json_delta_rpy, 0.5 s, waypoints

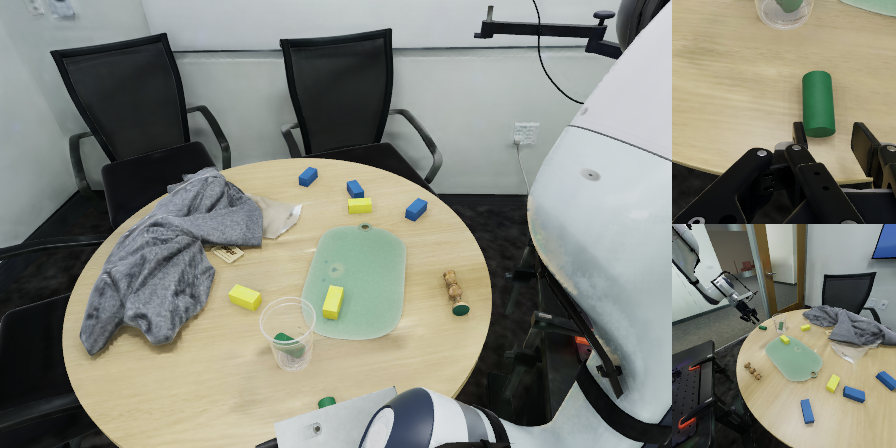R 487 343 57, 37 -60 -71, -85 -53 0, 39. Camera 405 574 651, 23 -73 -64, -96 -27 -3

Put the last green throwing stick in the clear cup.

{"arm": {"position": {"x": -2.2, "y": -1.3, "z": 0.4}, "rotation": {"roll": -0.1, "pitch": 0.1, "yaw": 0.0}, "grip": 0.43}}
